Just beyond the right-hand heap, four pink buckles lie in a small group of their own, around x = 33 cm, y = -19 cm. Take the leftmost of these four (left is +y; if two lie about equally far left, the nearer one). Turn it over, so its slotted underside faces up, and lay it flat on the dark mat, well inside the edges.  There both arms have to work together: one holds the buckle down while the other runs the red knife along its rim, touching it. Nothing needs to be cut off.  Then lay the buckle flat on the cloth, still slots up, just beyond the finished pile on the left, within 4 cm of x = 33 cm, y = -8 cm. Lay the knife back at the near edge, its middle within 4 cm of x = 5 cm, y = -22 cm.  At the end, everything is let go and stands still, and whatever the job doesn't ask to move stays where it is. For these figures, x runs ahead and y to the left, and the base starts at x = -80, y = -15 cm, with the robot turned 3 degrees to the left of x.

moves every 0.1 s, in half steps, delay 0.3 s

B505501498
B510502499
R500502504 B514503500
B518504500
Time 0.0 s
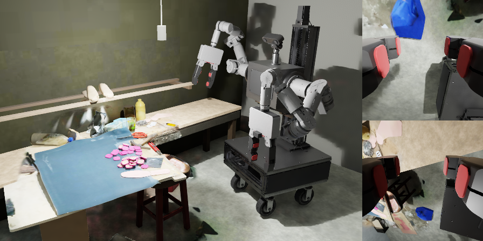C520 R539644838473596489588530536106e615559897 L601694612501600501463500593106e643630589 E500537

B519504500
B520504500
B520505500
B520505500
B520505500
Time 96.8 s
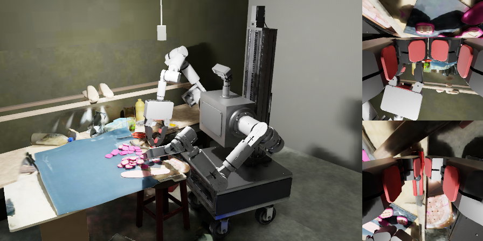C520 R457711713485598492587517545023e501576779 L464706662471550581406500467001e545697573 E500537

R496498498502500496516
R496500498
R496500498502500496508
R496500498
R498500499
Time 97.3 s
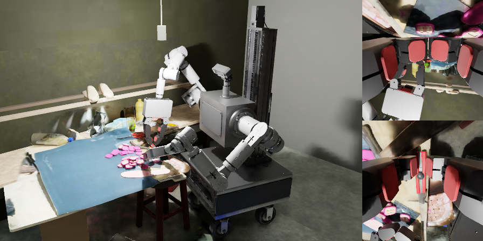C520 R455709712485599492588517545037e500577779 L464706662471550581406500467001e545697573 E500537

R498500499501500498520
R496500498502500496507
R497500497
R497500497503498497500
R498500499
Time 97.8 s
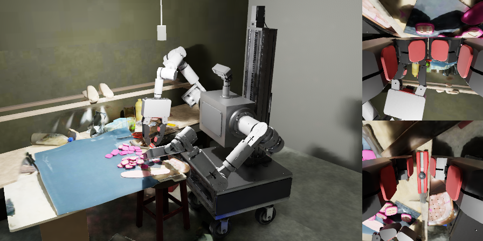C520 R455708712488599493588514545050e498578778 L464706662471550581406500467001e545697573 E500537

R500500500502500496500
hold
hold
R500502500500500500507
hold
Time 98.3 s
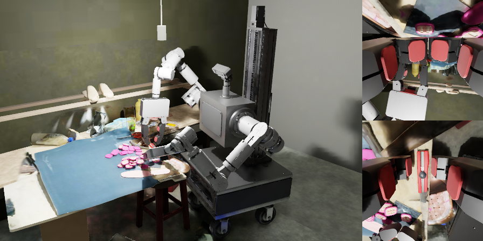C520 R454708711491599495588511546047e495579776 L464706662471550581406500467001e545697573 E500537

hold
R500500500500500500511
hold
hold
R500502500500500500509
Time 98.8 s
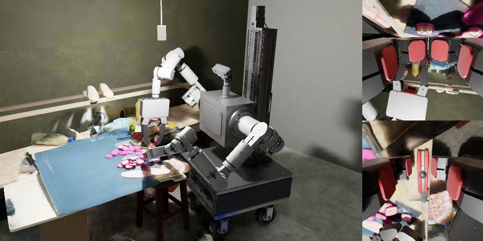C520 R454708711491599495588511546051e495579776 L464706662471550581406500467001e545697573 E500537

hold
hold
hold
hold
R500500500500500500508
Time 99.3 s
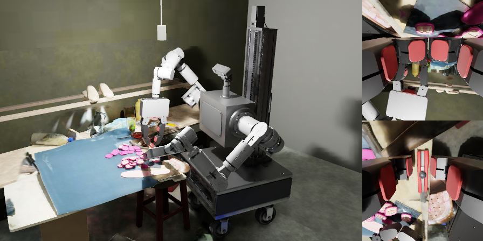C520 R454708711491599495588511546053e495579776 L464706662471550581406500467001e545697573 E500537

hold
hold
R500500500500500500510
hold
hold
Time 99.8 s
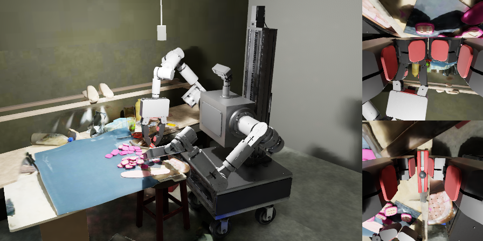C520 R454708711491599495588511546047e495579776 L464706662471550581406500467001e545697573 E500537

R500502500500500500510
hold
hold
hold
hold
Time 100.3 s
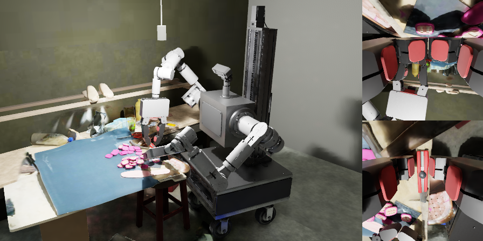C520 R454708711491599495588511546047e495579776 L464706662471550581406500467001e545697573 E500537

R498500499500500500507
hold
hold
R500502500500500500510
hold
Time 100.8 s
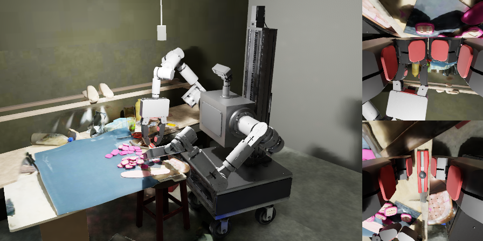C520 R454708711491599495588511546046e495579776 L464706662471550581406500467001e545697573 E500537

hold
R500500500500500500509
hold
hold
hold
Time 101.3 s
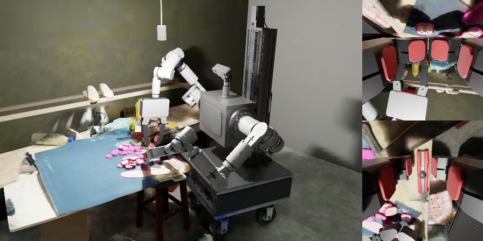C520 R454708711491599495588510546049e494579776 L464706662471550581406500467001e545697573 E500537

hold
R500500500500500500507
hold
hold
R500502500500500500510
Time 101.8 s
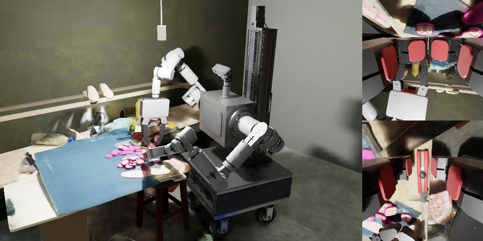C520 R454708711491599495588510546053e494579776 L464706662471550581406500467001e545697573 E500537

hold
hold
R500500500500500500508
hold
R500500500500500500505
